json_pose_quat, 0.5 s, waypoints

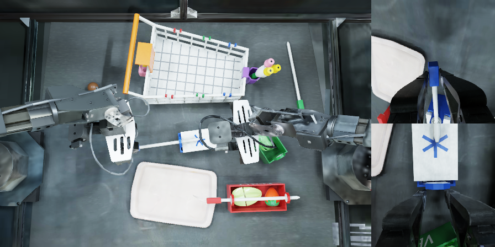R 73 -107 47, -7 47 -88, 99 14 0, 23. L 46 127 75, -33 -5 -94, 93 13 -33, 13. Camera 0 1 862, 14 -1 -99, 0 -100 1
{"right": {"position": [0.073, -0.107, 0.047], "rotation": [0.184, -0.636, -0.732, -0.158], "gripper": 0.023}, "left": {"position": [0.046, 0.127, 0.075], "rotation": [0.110, -0.648, -0.742, 0.128], "gripper": 0.013}}

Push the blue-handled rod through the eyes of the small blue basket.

{"right": {"rotation": [0.187, -0.636, -0.731, -0.164], "gripper": 0.022}, "left": {"position": [0.050, 0.093, 0.077], "rotation": [0.114, -0.649, -0.741, 0.127], "gripper": 0.000}}
